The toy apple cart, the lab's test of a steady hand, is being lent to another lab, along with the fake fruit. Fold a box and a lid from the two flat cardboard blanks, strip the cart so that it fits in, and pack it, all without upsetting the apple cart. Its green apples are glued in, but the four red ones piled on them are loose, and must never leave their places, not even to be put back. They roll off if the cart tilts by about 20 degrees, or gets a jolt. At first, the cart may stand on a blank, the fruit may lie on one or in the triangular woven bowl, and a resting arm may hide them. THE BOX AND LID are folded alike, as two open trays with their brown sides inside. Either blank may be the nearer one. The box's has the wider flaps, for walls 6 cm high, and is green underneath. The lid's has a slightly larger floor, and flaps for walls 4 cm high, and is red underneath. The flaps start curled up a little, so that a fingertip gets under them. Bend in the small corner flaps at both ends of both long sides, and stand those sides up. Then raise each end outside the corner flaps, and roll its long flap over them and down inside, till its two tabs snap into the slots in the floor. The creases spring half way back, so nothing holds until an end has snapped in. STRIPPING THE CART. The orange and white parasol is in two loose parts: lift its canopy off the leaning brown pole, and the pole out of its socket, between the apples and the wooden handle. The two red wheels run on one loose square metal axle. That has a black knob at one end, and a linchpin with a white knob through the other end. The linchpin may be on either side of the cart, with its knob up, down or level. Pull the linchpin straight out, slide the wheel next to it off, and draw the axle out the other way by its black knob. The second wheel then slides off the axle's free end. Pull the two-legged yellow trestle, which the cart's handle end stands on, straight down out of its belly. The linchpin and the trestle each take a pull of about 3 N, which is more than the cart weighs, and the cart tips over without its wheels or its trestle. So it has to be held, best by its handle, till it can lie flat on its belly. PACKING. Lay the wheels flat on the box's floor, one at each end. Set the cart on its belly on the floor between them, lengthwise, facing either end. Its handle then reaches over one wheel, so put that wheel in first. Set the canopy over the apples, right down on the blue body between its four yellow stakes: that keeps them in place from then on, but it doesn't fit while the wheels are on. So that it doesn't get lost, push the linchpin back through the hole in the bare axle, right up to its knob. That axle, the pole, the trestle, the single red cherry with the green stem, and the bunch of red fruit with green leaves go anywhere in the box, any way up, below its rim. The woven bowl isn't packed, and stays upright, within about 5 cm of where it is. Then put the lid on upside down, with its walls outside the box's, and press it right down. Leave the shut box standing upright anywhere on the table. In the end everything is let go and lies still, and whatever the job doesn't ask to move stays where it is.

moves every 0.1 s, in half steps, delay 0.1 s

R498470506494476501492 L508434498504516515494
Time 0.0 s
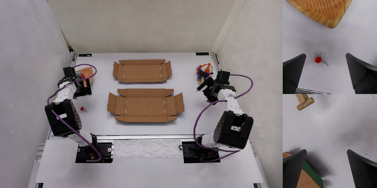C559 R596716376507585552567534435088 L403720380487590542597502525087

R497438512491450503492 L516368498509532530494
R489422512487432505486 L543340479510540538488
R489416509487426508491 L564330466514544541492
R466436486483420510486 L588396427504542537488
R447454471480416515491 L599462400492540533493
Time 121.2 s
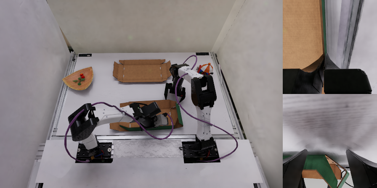C559 R550737375489597478597505477083 L509729326538592500505497400003

R500502510
R500502510
R500502510
R500502510
R500502510
R500502510
R499502509
R499502509
R500502507
R500502507
R500502507
R498502506
R498502506
R498502506
R500502507
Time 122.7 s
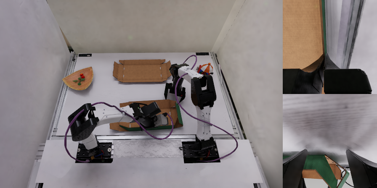C559 R550737375490597478597505477083 L509729326538592500506497400003

R500502507
R500502507
R499500504
R499500502500500500500
R498500499
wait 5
R499484494506500502500
R497470491511500505500
R498466482512498518500
R501462474512496532500
R500456461509494540500
R500452450506494545500
R501458452500496536500
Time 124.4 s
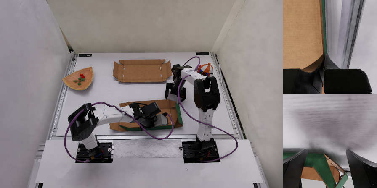C559 R550736374479597487596518480083 L509729326538592500506497400003

R499460444499496530500
R496464442496496524500
R496466435495496521500
R498466436494496520500
R499472437493498514500
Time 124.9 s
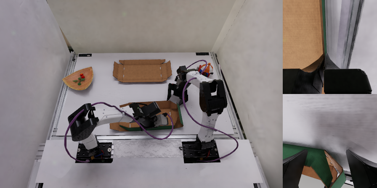C559 R551734371469595493594529483083 L509729326538592500506497400003

R501476435492500509500
R501478435492502504500
R500478440493502503500
R499476448493502503500
R500476454492502502500
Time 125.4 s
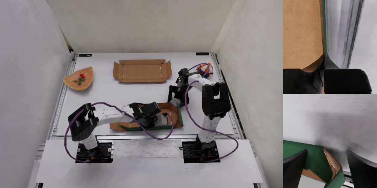C559 R551734367468595496593531483083 L509729326538592500506497400003

R502478458489502502500
R500478457489502502500
R500478457486500503500
R499480458484500506500
R499480458484500506500
R499480458485500504500
R495480458487498505500
R495480458487498505500
R496480459487500505500
R498480457485500504500
R498480457485500504500
R498480457485500504500
R498480460487500505500
R498480460487500505500
R496480459487500505500
R498480457485498504500
R498480457484498506500
R500500500500500500500
R500500500
R498500496
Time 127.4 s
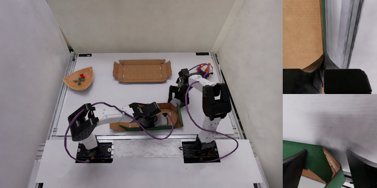C559 R551734368469595497594530482083 L509729326538592500506497400003

R500496490
R498496489
R498496489
R498496489
R498496489
R498496489
R498496489
R498496489
R498496489
R498496489
R500496490
R500496490
R500496490
R500496490
R500496490
R500496490
R498496492
R498496492
R501498491
R500496493
R500498493
R499500497500500500500
R500500500
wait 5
R494494501494496501500
R492490502489494502500
R489484495482492502500
R488480492477492501500
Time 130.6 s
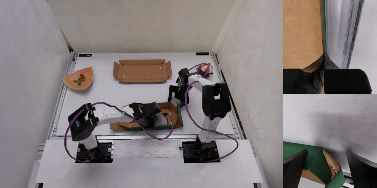C559 R551734368469595495594530483083 L509729326538592500506497400003

R490474479486496500500
R492468466496500499500
R493472461499502497500
R495472458500502493500
R496476471501502491500
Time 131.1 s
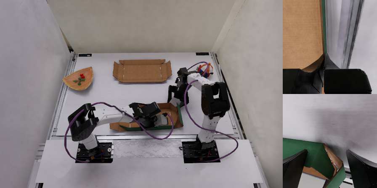C559 R550731365470595492594529483083 L509729326538592500506497400003

R497486479500502493500
R501492481496504495500
R503492485
R503492485
R502494479494500498500
